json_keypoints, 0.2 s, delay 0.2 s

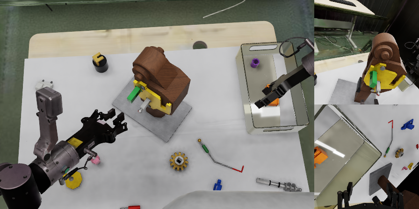R 410 -226 128, -23 57 -79, -66 50 56, 69. L 336 154 226, 66 -60 -45, -48 -80 36, 20. Camera 112 64 964, 32 -1 -95, -3 -100 0
{"right": {"points": [437.9, -294.8, 222.7, 439.7, -248.5, 103.4, 380.8, -203.9, 153.0]}, "left": {"points": [256.5, 225.7, 279.2, 326.5, 137.6, 232.8, 346.0, 170.0, 218.4]}}

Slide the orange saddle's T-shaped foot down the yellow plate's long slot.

{"right": {"points": [450.7, -281.7, 229.1, 460.9, -255.7, 103.9, 386.3, -217.7, 138.5]}, "left": {"points": [256.6, 225.7, 279.3, 326.4, 137.3, 233.0, 346.3, 170.2, 218.4]}}
